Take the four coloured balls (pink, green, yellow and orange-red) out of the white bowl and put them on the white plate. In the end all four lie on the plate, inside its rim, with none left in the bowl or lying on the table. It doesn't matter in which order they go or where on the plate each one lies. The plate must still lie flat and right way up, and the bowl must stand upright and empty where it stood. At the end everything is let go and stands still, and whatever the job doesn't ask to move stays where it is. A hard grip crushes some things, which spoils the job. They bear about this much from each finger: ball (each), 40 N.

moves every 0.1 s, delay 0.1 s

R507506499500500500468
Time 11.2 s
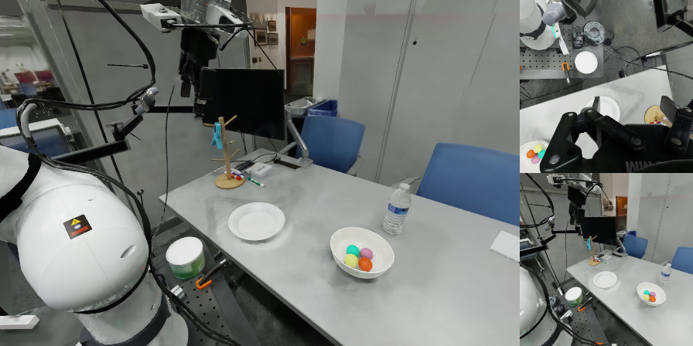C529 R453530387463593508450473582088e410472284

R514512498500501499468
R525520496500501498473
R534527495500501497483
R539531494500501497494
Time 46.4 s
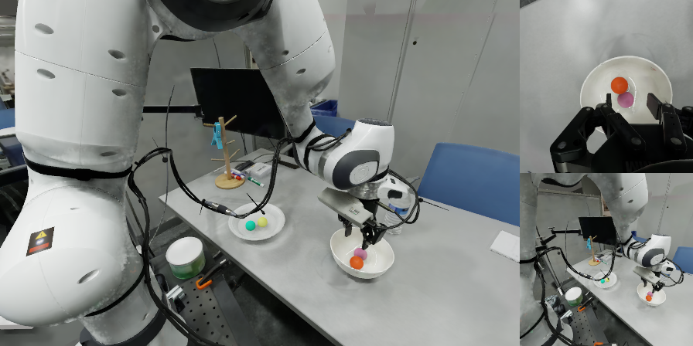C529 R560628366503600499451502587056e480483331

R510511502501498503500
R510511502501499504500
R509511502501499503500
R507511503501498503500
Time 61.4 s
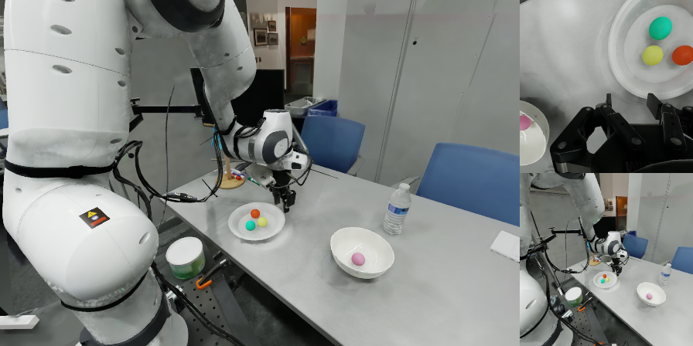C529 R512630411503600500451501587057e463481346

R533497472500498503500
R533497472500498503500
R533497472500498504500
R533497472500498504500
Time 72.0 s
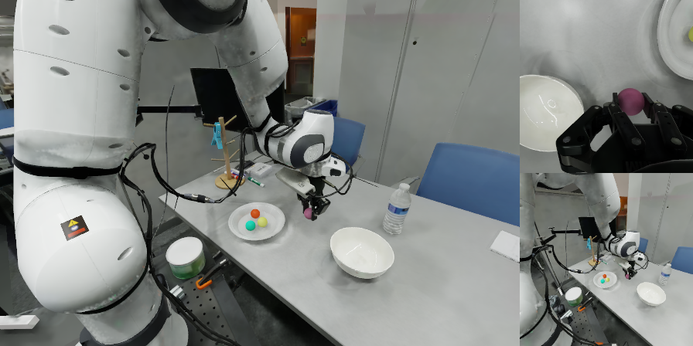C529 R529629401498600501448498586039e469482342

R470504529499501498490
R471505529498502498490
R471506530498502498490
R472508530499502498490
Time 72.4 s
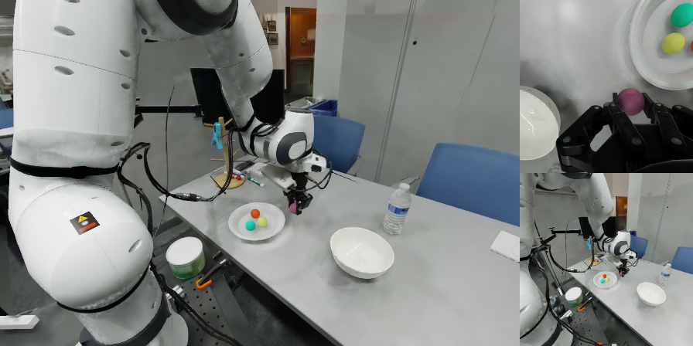C529 R518630410498600501448498586039e466482346

R472511531499502498490
R473514531499502498490
R474518531498501498490
R475521532498501498490
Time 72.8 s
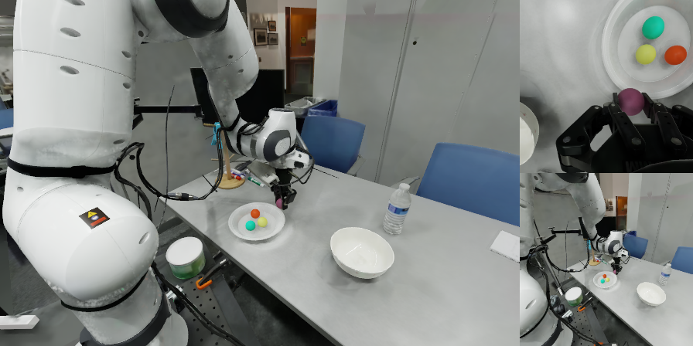C529 R506631418498600501448498586039e462483349

R478526534499502498490
R481530534499502498490
R490526526
R497530521
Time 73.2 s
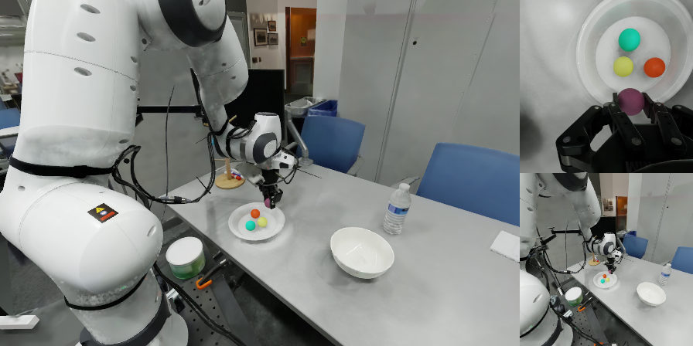C529 R497636425498600501448498586039e460486355

R502531517
R504532515
R505528513
R505526512
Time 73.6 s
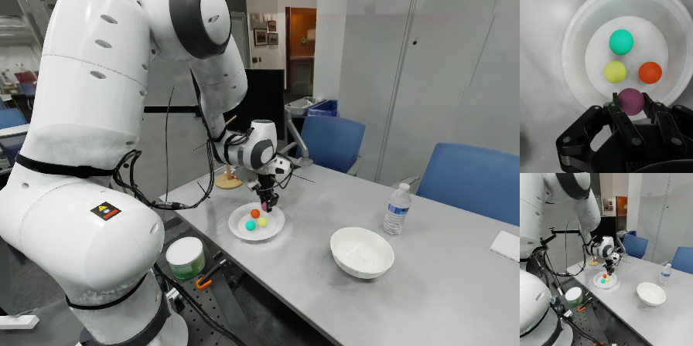C529 R495643427498600500449499586039e461490359

R506523511
R507520510
R507519510
R507516509
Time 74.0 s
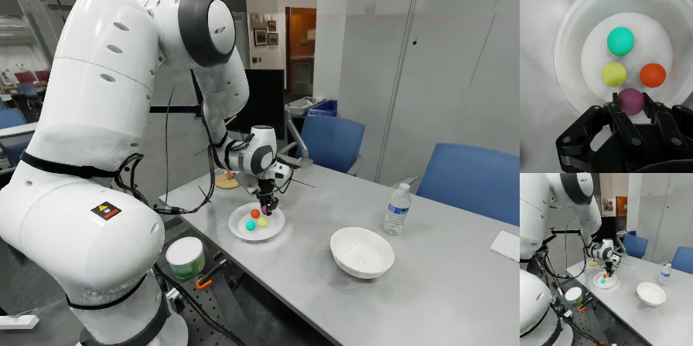C529 R495647428498600500449499586039e462493362

R507516509
R506517509
R506516508
R506515508
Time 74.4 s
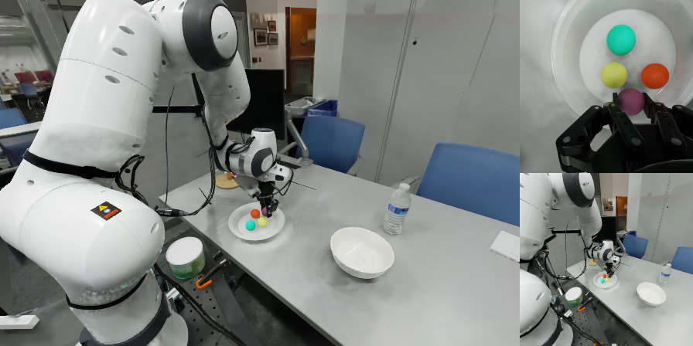C529 R495649428498600500449499586039e462495363

R506513508
R506511509
R506510509
R506509508
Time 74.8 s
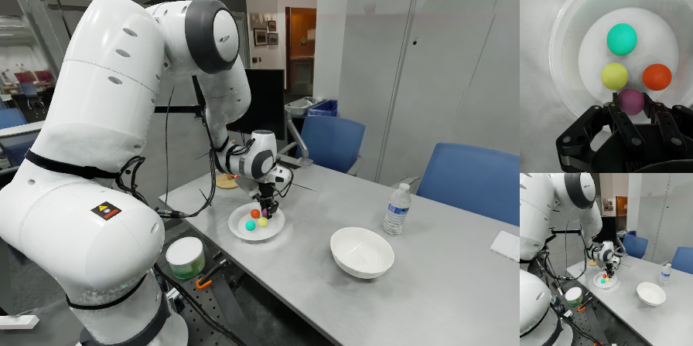C529 R495650428498600500449499586039e463496363

R506509508
R506509508
R505508507
R504506504
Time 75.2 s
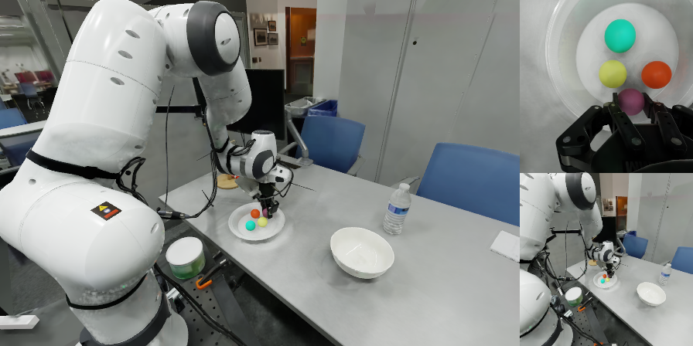C529 R496652430499600500449500586039e463497364

R502504502
hold
hold
R501497499
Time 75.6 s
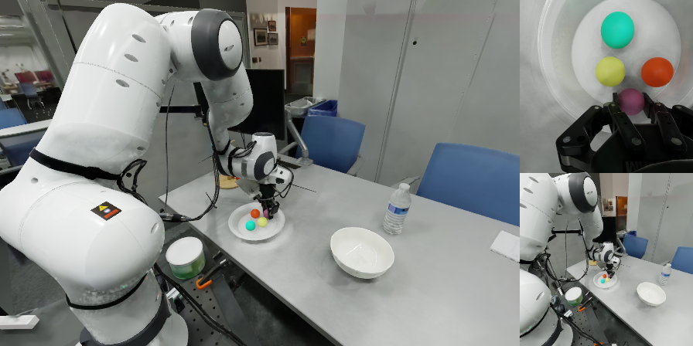C529 R496653431500600500450500586039e464499365

R500497498
R500497498
R500498498
R500498498
R500498498
R500498498
R499498498
R499498498
R499498498
R499497498500500500518
R499497498500500500518
R498498497500500500518
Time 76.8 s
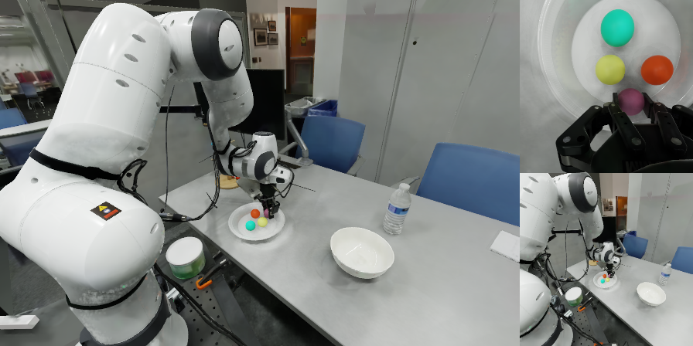C529 R497653431500600500450500586047e464498365

R498498497500500500509
R499492498
R499485499
R499471499
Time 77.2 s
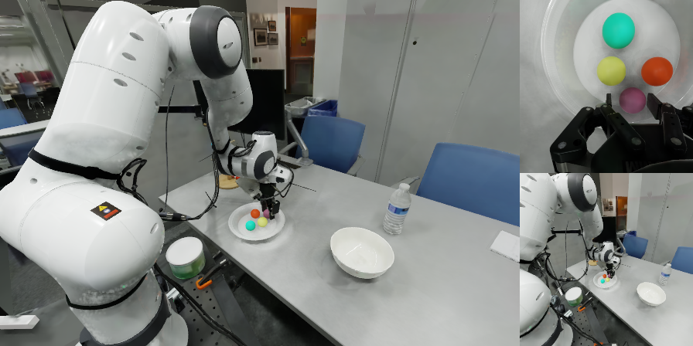C529 R497651430500600500450500586057e463496364

R498460497
R494456488
R489455479
R484460469
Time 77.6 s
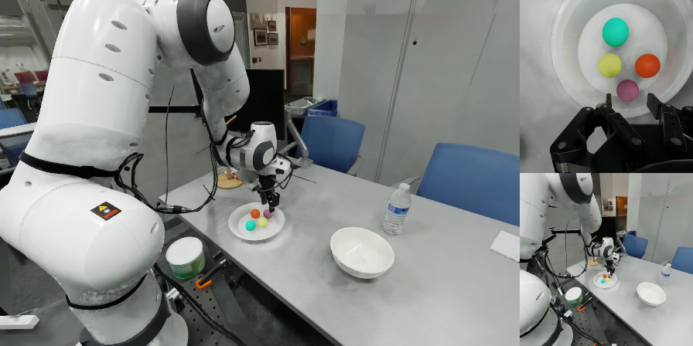C529 R496640430500600501450499587057e460490358

R481465463
R484475468
R488483475
R492489483
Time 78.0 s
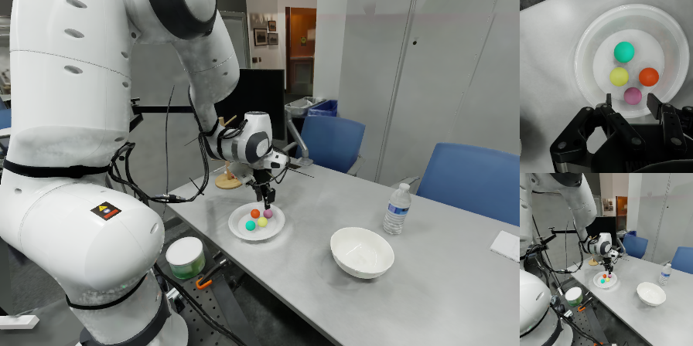C529 R492632421500600501450499587057e457482351

R495492489
R497495494
R499497497
hold
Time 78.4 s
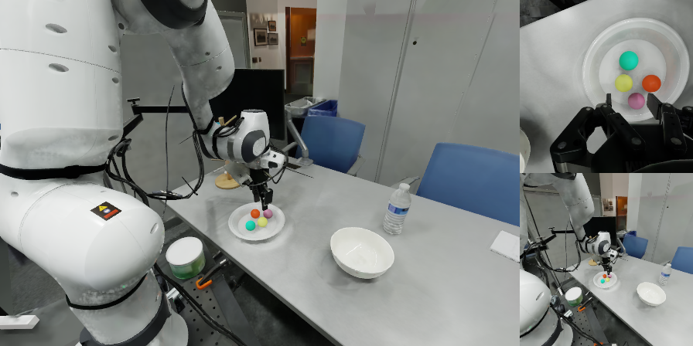C529 R490630418500600500450499586057e455479348

hold
R501499502
R501499502
R501499502
R501499502
R501499502
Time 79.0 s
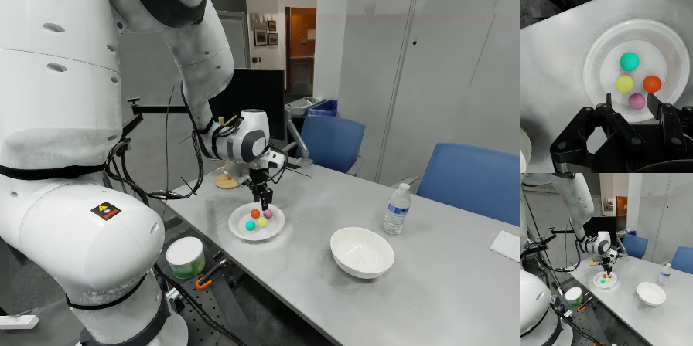C529 R490630417500600500450500587057e455479347

R500499502
R500500502
hold
hold
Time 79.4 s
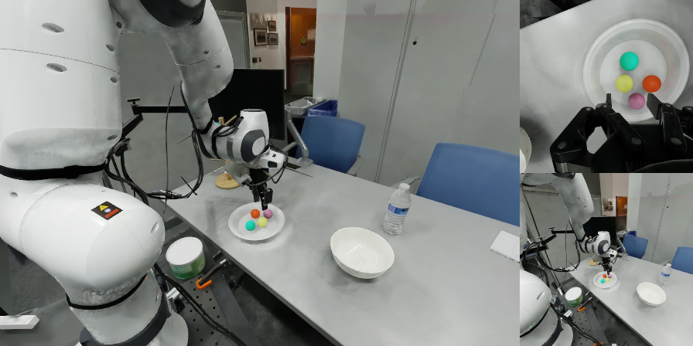C529 R490630418500600500450500586057e455479347

hold
hold
hold
hold
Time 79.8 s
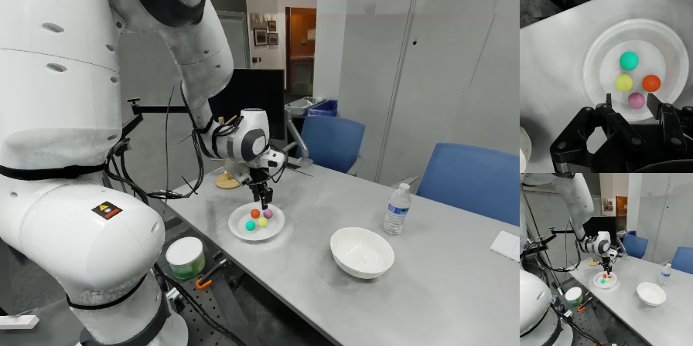C529 R490629418500600500450500586057e455479347

hold
hold
hold
hold
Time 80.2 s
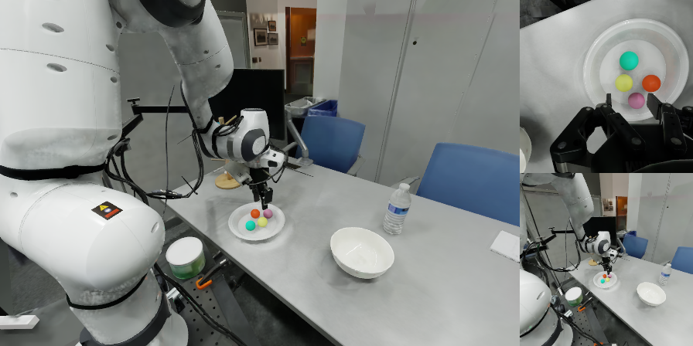C529 R490629418500600500450500586057e455479347

hold
hold
hold
hold
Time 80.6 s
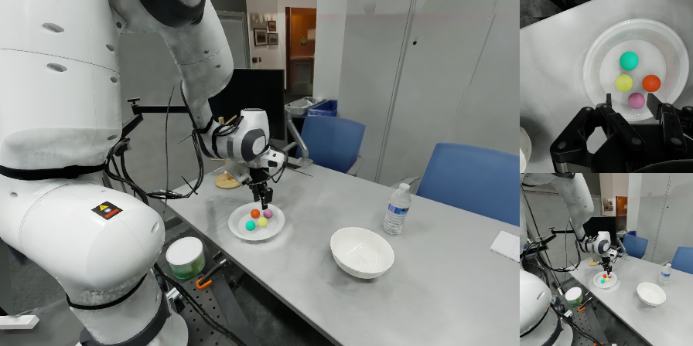C529 R490630418500600500450500586057e455479347

hold
hold
hold
hold
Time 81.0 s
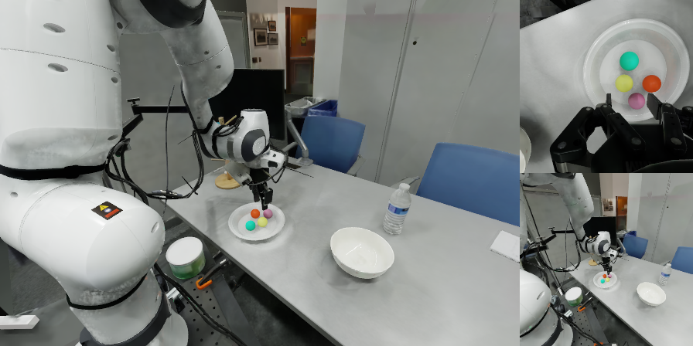C529 R490630418500600500450500586057e455479347

done
